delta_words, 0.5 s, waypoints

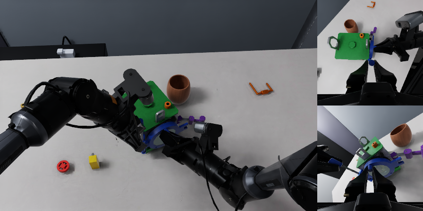R 22 613 348, -66 23 71, 62 71 34, 12. L -49 540 334, 41 86 29, 56 1 -83, 14. Camera 719, 0 81 59, 100 0 0

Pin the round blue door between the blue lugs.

R right 1 tipaway 0 close 12 L down 10 near 1 tipaway 0 close 14
